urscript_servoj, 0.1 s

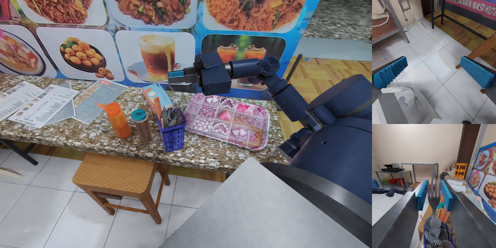R joints 113 -58 90 97 -80 57 -53, 501 -331 361, 57 82 -4, 82 -57 -1, 23. L joints -81 -95 98 -77 28 22 -25, 579 421 -158, 75 1 -66, -1 -100 -3, 91. Torso joints 557. Base. Head -42 50. Camera 133 -55 682, 48 -43 -76, -67 -74 -1
servoj([1.9690, -1.0133, 1.5640, 1.7017, -1.4004, 1.0001, -0.9186]) # right
rq_move(190) # right
servoj([-1.4200, -1.6599, 1.7162, -1.3357, 0.4866, 0.3877, -0.4316]) # left
rq_move(2) # left
set_torso([0.557])
set_base([0.000, 0.000, 0.0000])
set_head([-0.7343, 0.8729])

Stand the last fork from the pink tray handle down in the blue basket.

servoj([1.9527, -1.0285, 1.5707, 1.6935, -1.4019, 1.0038, -0.9444]) # right
rq_move(255) # right
set_base([0.000, 0.000, 0.0002])
